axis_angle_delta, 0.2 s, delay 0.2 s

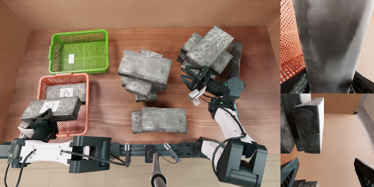R 309 -152 277, 50 87 2, -5 1 100, 87. L 144 425 212, 84 4 -54, 54 5 84, 48. Camera 15 26 913, 31 2 -95, 0 -100 -2

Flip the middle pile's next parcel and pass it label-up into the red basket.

right position: -0.9 1.1 -2.9; rotation: 0.12 0.68 0.73 4.5; gripper: 8.8
left position: -0.7 0.8 -1.5; rotation: 0.21 -0.94 -0.28 0.9; gripper: 0.4
